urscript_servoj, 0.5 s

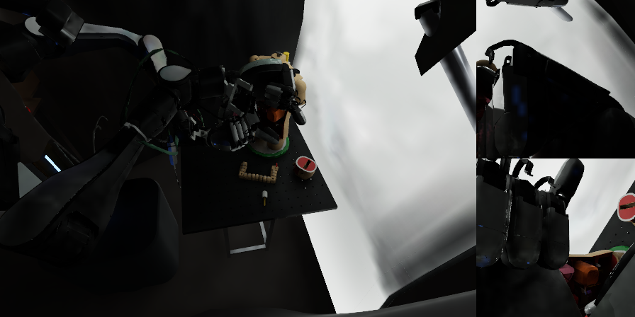R joints 5 -62 48 -86 -51 -46, 529 -227 297, 34 -35 -87, -91 -37 -20, 51, tips 50 118 76, 54 43 81, 28 80 14, 41 79 -2, 54 79 -14. L joints 37 -102 80 -19 -60 -109, 483 -50 241, 74 41 53, 50 -86 -4, 36, tips 38 -105 75, 39 -42 77, 23 -73 15, 37 -72 0, 52 -72 -12. Camera 352 -564 630, 14 64 -76, 97 -23 -2
servoj([0.0914, -1.0798, 0.8462, -1.5095, -0.8914, -0.8051]) # right
rq_move(119) # right
set_thumb([0.050, 0.118, 0.076]) # right
set_index([0.054, 0.043, 0.081]) # right
set_middle([0.028, 0.080, 0.014]) # right
set_ring([0.041, 0.079, -0.002]) # right
set_little([0.054, 0.079, -0.014]) # right
servoj([0.6541, -1.7766, 1.3973, -0.3285, -1.0542, -1.9095]) # left
rq_move(161) # left
set_thumb([0.038, -0.105, 0.075]) # left
set_index([0.039, -0.042, 0.077]) # left
set_middle([0.023, -0.073, 0.015]) # left
set_ring([0.037, -0.072, 0.000]) # left
set_little([0.052, -0.072, -0.012]) # left

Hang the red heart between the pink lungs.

servoj([0.0478, -1.2478, 0.9016, -1.7445, -0.9523, -0.5088]) # right
rq_move(102) # right
set_thumb([0.050, 0.117, 0.076]) # right
rq_move(205) # left
set_little([0.053, -0.072, -0.012]) # left
